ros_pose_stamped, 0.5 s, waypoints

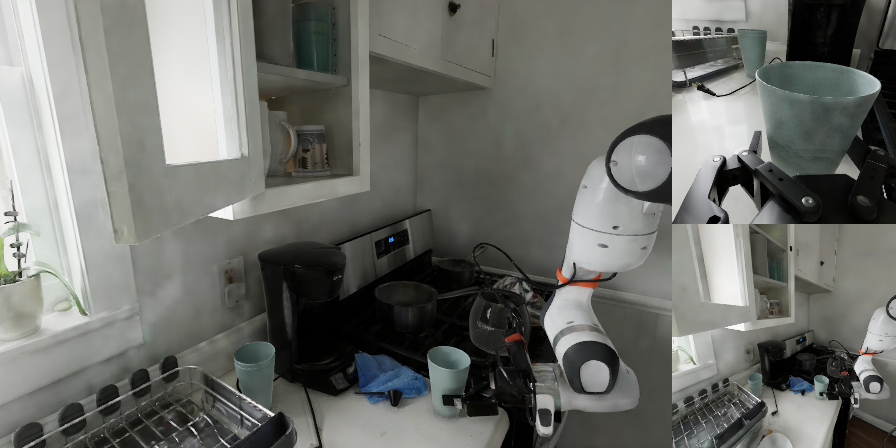R 459 -4 59, 84 51 -19, 52 -86 2, 88. Camera 90 624 584, 73 -65 -22, -67 -74 -2
pose: {position: {x: 0.4595, y: -0.0040, z: 0.0589}, orientation: {x: -0.740, y: -0.213, z: -0.616, w: 0.165}}
gripper: {position: 0.0880}

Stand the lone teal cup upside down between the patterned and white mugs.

pose: {position: {x: 0.4601, y: -0.0036, z: 0.0583}, orientation: {x: -0.743, y: -0.207, z: -0.613, w: 0.171}}
